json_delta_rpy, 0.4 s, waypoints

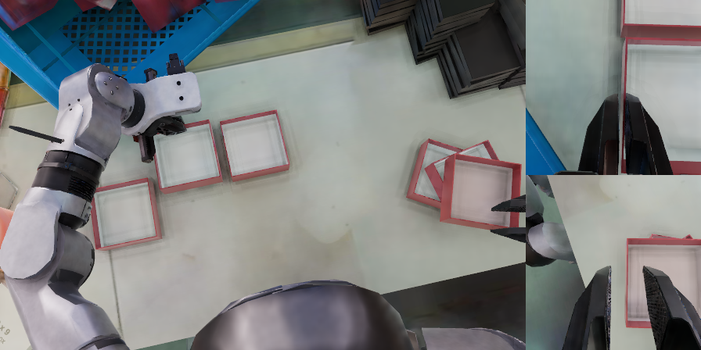R 116 -272 154, 21 60 -77, 93 -36 -3, 21. L 345 84 49, -1 -43 -90, -100 -1 1, 2. Camera 105 16 708, 22 -5 -98, -21 -98 0

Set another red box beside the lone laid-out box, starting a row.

{"right": {"position": {"x": 1.2, "y": -2.6, "z": -5.2}, "rotation": {"roll": 0.4, "pitch": -1.0, "yaw": 0.1}, "grip": 0.27}, "left": {"position": {"x": 0.5, "y": -0.9, "z": -10.6}, "rotation": {"roll": 1.3, "pitch": -0.3, "yaw": -1.1}, "grip": 0.01}}
